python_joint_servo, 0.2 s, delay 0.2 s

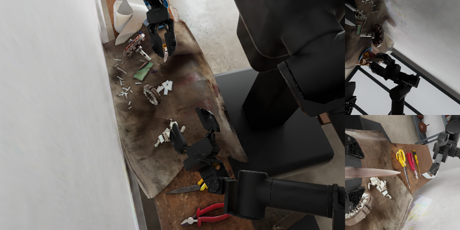R joints 38 -61 -2 -114 -33 -3 57, 219 -181 188, 4 90 -43, 96 -14 -23, 16. L joints 30 52 -12 -114 54 4 -56, 227 92 232, 17 -99 -4, -81 -16 56, 82. Camera 357 449 1043, -10 -41 -91, -97 25 0
right.servo_j([0.666, -1.064, -0.027, -1.991, -0.570, -0.060, 0.997])
right.gripper.move(0.016)
left.servo_j([0.515, 0.907, -0.207, -1.983, 0.936, 0.067, -0.969])
left.gripper.move(0.082)

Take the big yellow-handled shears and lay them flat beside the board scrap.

right.servo_j([0.852, -1.196, -0.138, -2.081, -0.246, 0.034, 0.825])
right.gripper.move(0.000)
left.servo_j([0.516, 0.907, -0.205, -1.982, 0.938, 0.066, -0.971])
